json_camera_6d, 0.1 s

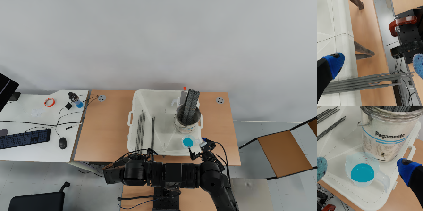R 230 229 1060, -41 -53 74, 87 -47 15, 93. L -20 389 1187, 74 26 62, -23 96 -14, 92. Camera 1240, -1 -47 -88
{"right": {"position": [0.230, 0.229, 1.060], "rotation": [-0.264, -0.709, -0.654, 0.871, -0.466, 0.153], "gripper": 0.093}, "left": {"position": [-0.020, 0.389, 1.187], "rotation": [0.634, 0.041, -0.773, -0.229, 0.964, -0.137], "gripper": 0.092}}

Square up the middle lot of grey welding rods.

{"right": {"position": [0.230, 0.229, 1.060], "rotation": [-0.264, -0.709, -0.654, 0.871, -0.466, 0.153], "gripper": 0.093}, "left": {"position": [-0.017, 0.366, 1.198], "rotation": [0.626, 0.038, -0.779, -0.223, 0.966, -0.132], "gripper": 0.093}}
